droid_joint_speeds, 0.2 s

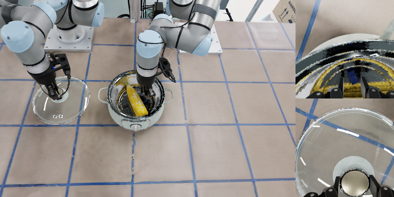R joints 80 -90 123 -122 -91 -124, 449 -322 111, 0 0 -100, 91 40 0, 48. L joints -113 -105 -112 -52 90 -137, 431 41 77, 0 0 -100, 92 40 0, 30. Camera 867 0 804, -49 6 -87, 3 100 6

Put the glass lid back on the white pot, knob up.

[0.39, -0.09, -0.45, 0.55, 0.00, 0.39, 0.92, 0.01, 0.29, 0.25, -0.54, 0.00, 0.01, 0.64]
